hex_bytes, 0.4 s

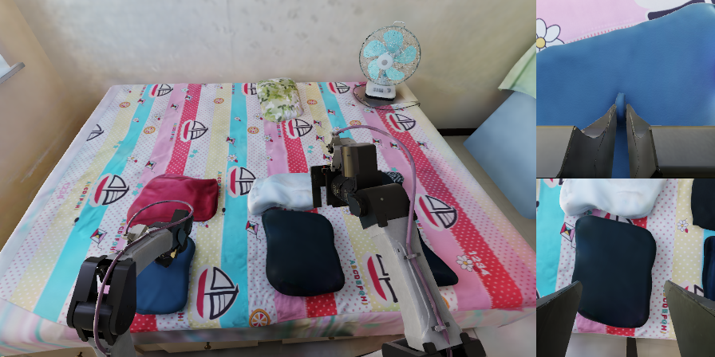R 161 539 448, -12 61 78, 99 0 15, 84. L -377 841 406, -72 68 15, 21 1 98, 9. Camera 894, 0 73 68, 100 1 0

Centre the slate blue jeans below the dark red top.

8008008008008008000527F47FF7FF8057E07F6AC6
